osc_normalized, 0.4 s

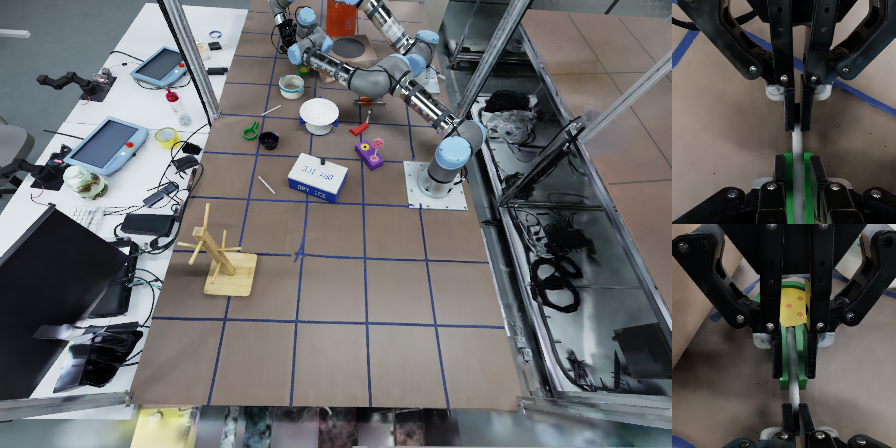R 675 -444 23, -36 62 -69, 87 50 0, 7. L 652 -404 34, 20 -34 -92, -86 -51 0, 20. Camera 467 1124 1014, -4 -47 -88, -100 -2 5

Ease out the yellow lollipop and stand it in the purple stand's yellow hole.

[0.001, -0.002, 0.065, 0.039, 0.018, -0.010, 0.99, 0.002, 0.002, 0.002, 0.000, 0.000, 0.000, 1.00]
